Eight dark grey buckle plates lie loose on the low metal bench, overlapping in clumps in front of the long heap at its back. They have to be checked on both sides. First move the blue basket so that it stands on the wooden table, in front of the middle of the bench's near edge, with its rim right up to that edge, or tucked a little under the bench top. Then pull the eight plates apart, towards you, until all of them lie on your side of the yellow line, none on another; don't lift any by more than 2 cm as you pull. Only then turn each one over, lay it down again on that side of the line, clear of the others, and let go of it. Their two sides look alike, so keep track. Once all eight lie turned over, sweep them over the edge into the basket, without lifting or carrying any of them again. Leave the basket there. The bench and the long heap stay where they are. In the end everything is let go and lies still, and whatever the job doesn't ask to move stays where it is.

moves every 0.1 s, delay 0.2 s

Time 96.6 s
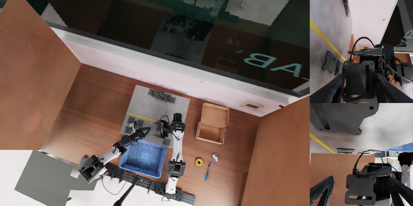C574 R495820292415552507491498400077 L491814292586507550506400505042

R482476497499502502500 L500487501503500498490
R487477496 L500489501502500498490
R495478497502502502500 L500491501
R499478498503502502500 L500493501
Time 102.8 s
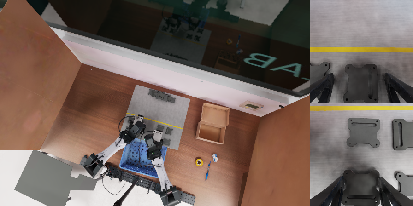C574 R503834278515585551596499472049 L471834306518580558596498473069

L500503499
L500504499
L500503499
L500503499
R500488500500500500517 L500503499499500500460
R500476500500500500517 L500503499499500500460
R499466502501500500514 L498489498499500501460
R496458508504500502500 L497475499499499501461
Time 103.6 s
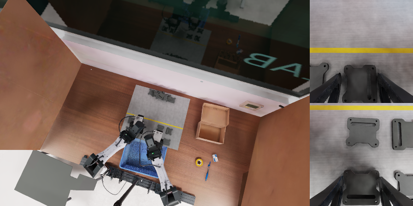C574 R503833277517586548596497473064 L471834306519579559596498472039

R494463509501503508500 L500462499499499497461
R493471509498506513500 L506451502500499491461
R487475510493512524500 L514444503501497477490
R486479511487518533500 L519439501500496466490
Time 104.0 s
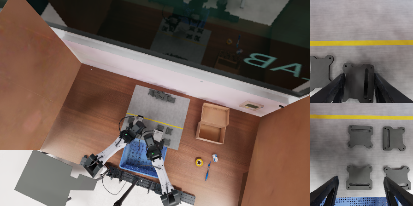C574 R502821277513588546596501471064 L470832303516584552596500471039

R481482512481525542514 L522438496497494454490
R476482512478529548514 L523439492495493447490
R473484514474534553507 L523451483490493442490
R472486514471537556500 L524462478486495441490
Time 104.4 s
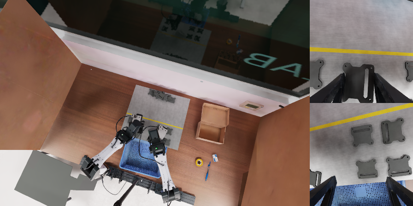C574 R501814279491596526580523445077 L477819304546571553589460477039

R474491516468540557500 L523471475483496440490
R475494516466540558500 L522476474481497441490
R481496518465538556500 L518481475480497446490
R486497519465536554500 L516485477480498451490
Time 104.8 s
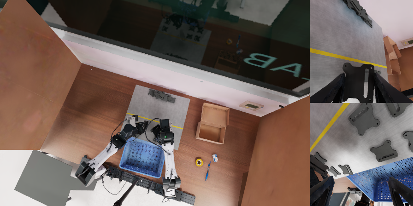C574 R499814283451587509535530411077 L486814299578535552549414485039

R491496520469530547500 L513488482482499461490
R495495518472526543500 L512497486483501471490
R491496514479518532500 L506496493487500483490
R489497510485512523500 L503490497492500490490
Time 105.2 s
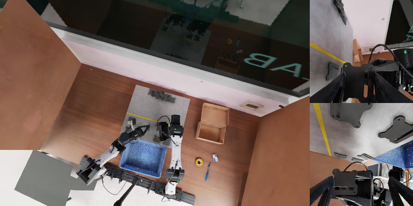C574 R498814289423563509497510401077 L490813294586509551512401498039

R481497507489506516500 L501485500497499493490
R475498505492503511500 L501484500500500494490
R476499504493502508500 L501484500502500495490
R475500501493501507500 L501485500502500496490
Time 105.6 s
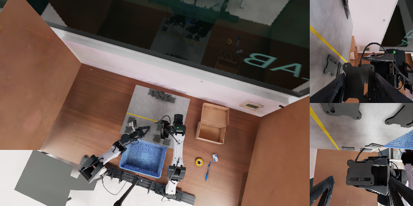C574 R495813292417555511489504401077 L490814293586508550507400504039

R483498499494501507500 L500487500502500497490
R490497498495501506500 L500487500502500498490
R493494499496501506500 L500488500502500498490
R493493499497501505500 L500488500503500498490
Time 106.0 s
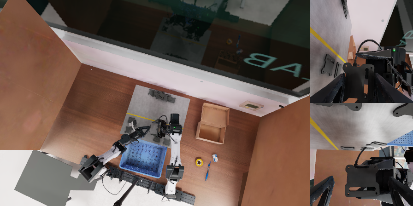C574 R492815292416554510488500401077 L490813293586508550506400505039

R493493499498500505500 L500489500
R493493499498500505500 L501492500
R494494499499500504500 L501493501
R496496499499500503500 L501495501
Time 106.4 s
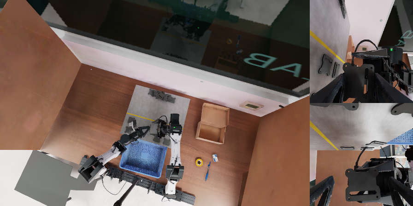C574 R491814292416553510487498401077 L490812293586506550505400503039

R498497500 L501496501
L501496501
L501497501
L500498501
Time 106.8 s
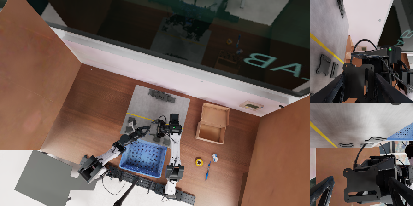C574 R490813292414550509487497401077 L490811293586505550504400503039

hold
hold
hold
R500500500500500500460
R500500500500500500460
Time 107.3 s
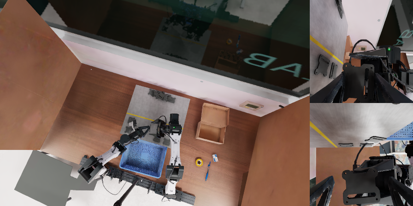C574 R490813292414550509487497401067 L490810293586505550504400502039

R500500500500500500460
R499500499499500501460
R499500499499500501460
R499500499499500500460
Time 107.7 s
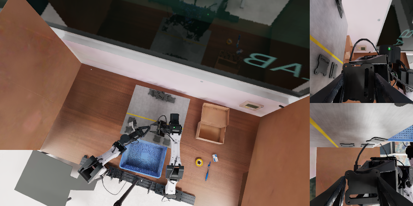C574 R490813292414551510487499401045 L491810293586505550504400502039

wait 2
R504500499 L497500501500500500532
R510500498 L493500501500500500532
R514500499505497499490 L487500506501498504526
R518500505514493497490 L482502512501496508500
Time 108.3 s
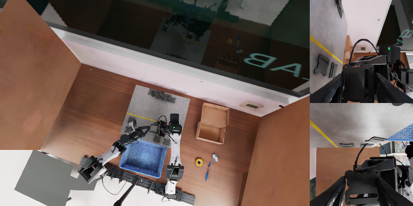C574 R490813290414550507488494401045 L490809293586505550505400501069

R515502508525487493490 L481504522504493517500
R513506512532482490490 L485501528507492524500
R508510512540476487490 L483499533511491532500
R506511512545471484490 L479498536515491538500
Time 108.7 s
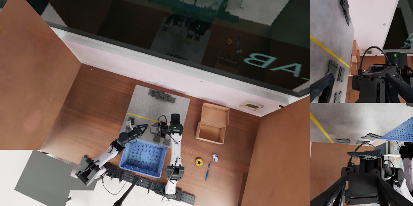C574 R491809290414551507498510401045 L486812298582520554521402503069

R505513512551465482490 L471503534516494545500
R502513513555460480490 L464508532516496550500
R500517513558454478490 L458516526514501553500
R501520514560451477490 L454524522511504555500
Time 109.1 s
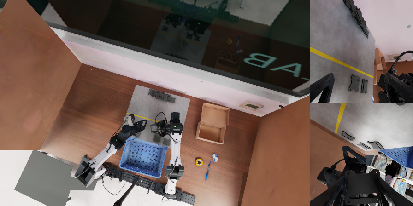C574 R491809292420559508534556425045 L477813306560551561567426496069

R503523514561448476490 L452533516507508554500
R504526514560446476490 L452537511504510552500
R504528516559444476490 L457535507501510545500
R504530518558443476490 L463532505500509538500
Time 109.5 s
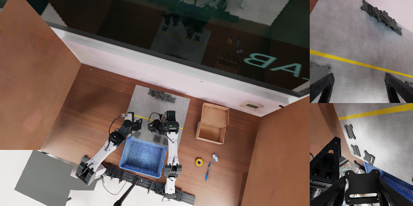C574 R489811293427568508566573480045 L465820308535571561593466486069

R504532517554444476490 L474530505499506526500
R505533516550445476490 L482530504499503516500
R506536512543449477490 L488531503498500509500
R506537511538452478490 L489535500496498506500
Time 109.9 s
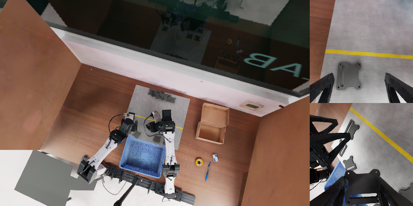C574 R487816298437577512566544561045 L458825310520577561597494476069

R507536509531458480490 L488539497494497506500
R507533508526463482490 L489538496494497505500
R507532507518474487490 L489532496494497504500
R507533505512482490490 L489529496494497504500
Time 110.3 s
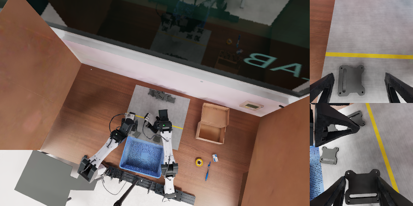C574 R487822300444581515540511591045 L458828310519576562597496475069

R507531503506490493490 L490526496494497504500
R507527502503494494490 L490526496494497504500
R506522503502496496490 L490526496494497504500
R506520503502497496490 L490526496494497504500
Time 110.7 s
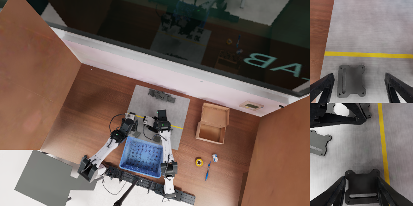C574 R487829300446583514531504595044 L458829310519576562597496475069

R506517502501498497490 L492521497495497503500
R506515502501498497490 L495511498497498501500
R506512503501499497490 L497504500
R506511503501499497490 L497504499
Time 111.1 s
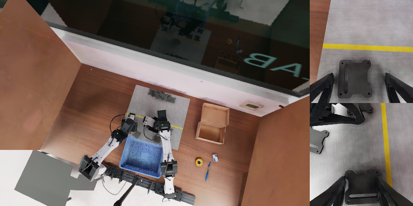C574 R487831300446583514529503596044 L456834309515580558597499476069

R506511502501499497490 L498503499
R506511503501499497490 L499503499
R505510502501499497490 L499503499
R504507502 L499503499
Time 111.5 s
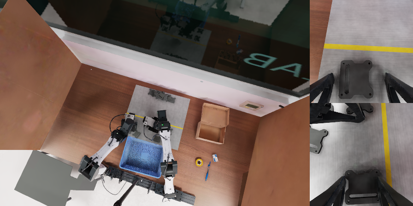C574 R487832300447583514529502596044 L456834309515580559597498477069

R504506500 L499503499
R503503500 L499503499
R501502501 L499503499
L499503499
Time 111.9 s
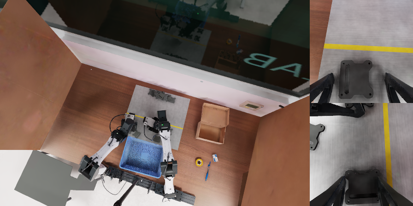C574 R488833300448584514528501596044 L456834309515580559597498477069

L499503499
L499503499
L499503499
L499503499
L499503499
L499503499
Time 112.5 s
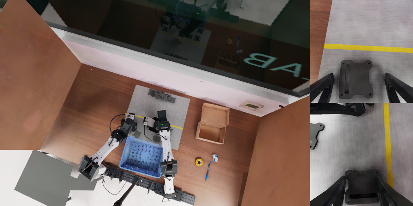C574 R488833300448584514528501596044 L456834310515580559597498477069

R500489501500500500521 L499503499500500501489
R500478501500500500521 L500503499500500503489
R500469501500500500518 L500503498500500503460
R500464503 L501503498499501503460
R500473502499506503500 L500489497499501503460
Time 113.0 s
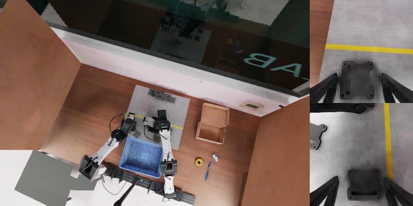C574 R488828300448585512528503596064 L456834310515579559598498479040

R501483500494512505500 L500474498500501503462
R502486495484521509500 L505463498500501499462
R502481494479529512500 L511453501503501494462
R504477496473538515514 L523447501503500480490
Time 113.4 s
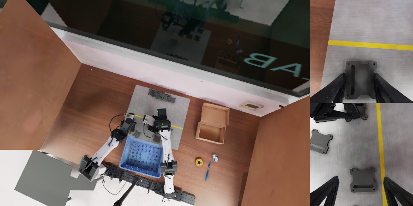C574 R488824299448584511535509593064 L453834307511584554598501479039

R506476495468544517514 L533442498503499468490
R506476494462549519507 L541441490501498456490
R506476493457553520500 L549439486499498448490
R505477493453556521500 L552449477495499442490
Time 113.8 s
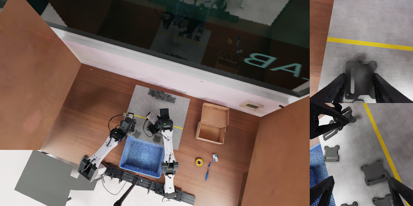C574 R490818297440580508567544560077 L460824307530579554595475484038

R505478493450557521500 L552462470490500440490
R505481491446557522500 L551473465487501440490
R506482489443556522500 L550477463486501441490
R506485488442554522500 L547481463485502446490
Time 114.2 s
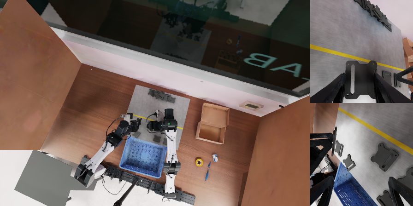C574 R492815296432573507573568500078 L473816304564553556569429488038

R506484488442552521500 L544485463484504451490
R505483487444549520500 L535490471485504462490
R505479488448546519500 L527499477485504472490
R505477489453540518500 L517495485490503483490
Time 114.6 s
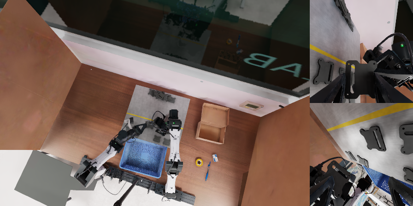C574 R495818294423564503542554427078 L486813296583515553521403494038

R505477490456536517500 L511490491495502490490
R504480492463530514500 L508485494499501494490
R503482492468525512500 L508483494502502496490
R495480494479517509500 L508483494503502497490
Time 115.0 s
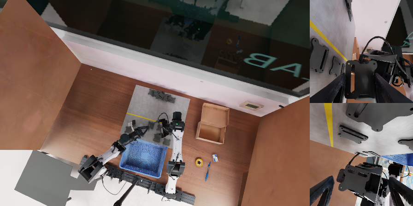C574 R497818292417555505504516401078 L488816294585511552509401505038

R488478496489511506500 L508483494504502497490
R481477497495506504500 L507483496504502497490
R477477495498504503500 L504484498504501497490
R478479494499502502500 L503484500504501497490
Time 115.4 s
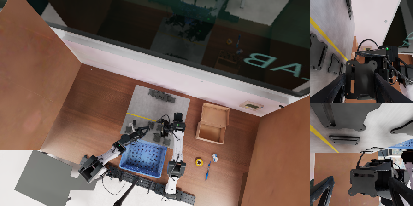C574 R496818293415552508489498401078 L490816292586511550509401506038

R484480492 L502485501504500497490
R493481492 L502486501504500498490
R496482493 L501490500
R497482493 L501495500
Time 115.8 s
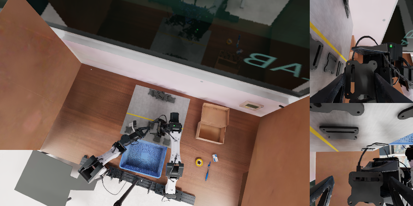C574 R491817293415552508488495401078 L490812292586507550507400503038

R496482493
R496482493503500501500
R497484495503500501500
R497490497
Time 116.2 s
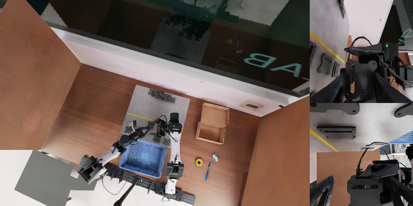C574 R491815292415551509487496401078 L490811292586506551506400502038

R498498499
R499502499
R500502500
hold
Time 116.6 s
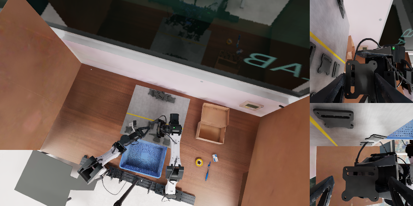C574 R490812291414551510487497401078 L490811292586506551507400502038

hold
hold
R500501501500500500460
R500501501500500500460
R500501501500500500460
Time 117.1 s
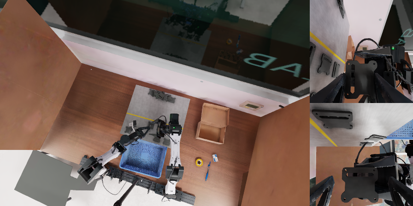C574 R490812291414551510487497401057 L490811292586506551507400501038

R500501499499499501460
R500501499499499501460
R500500500500500500460
R500500500
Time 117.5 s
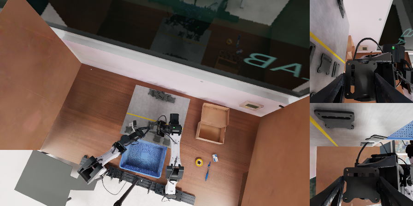C574 R490812292414551510487498401049 L490811292586506550507400501038

hold
R505501500 L496501501499500500532
R511501499 L493501502499500500532
R514501498505496499490 L486500505500498504527
R516501501512493497490 L480500508501497508500
R513502503522488493490 L478496513505494516500
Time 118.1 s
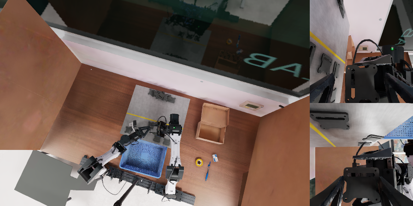C574 R490812289414550507489496401049 L490813293586509551509400503069

R507504503530483490490 L481491516509493522500
R501505501538476487490 L479489517513493530500
R498504500544471484490 L473490519516493537500
R496502498551465482490 L464495516517495544500
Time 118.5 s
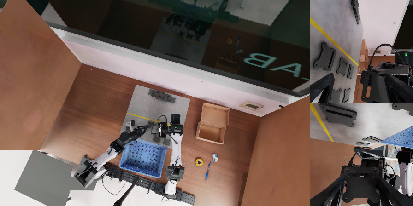C574 R492812289416553507507524403049 L484816295576535554538408505069

R493500496555460480490 L458499514518498548500
R494500495559455479490 L452505507517503551500
R496498495563452478490 L448510503516506552500
R497501495564448478490 L447513497513510550500
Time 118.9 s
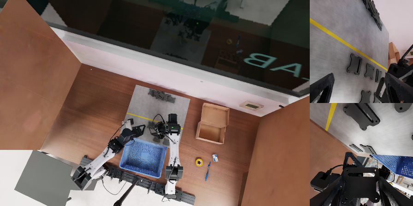C574 R489814287421561503541557429049 L473819296554561557575434499069

R498506494563446478490 L447515494510511548500
R498514493559445478490 L454514494508511541500
R499518493557445477490 L460513495506511534500
R500519494553446478490 L474513497505508522500
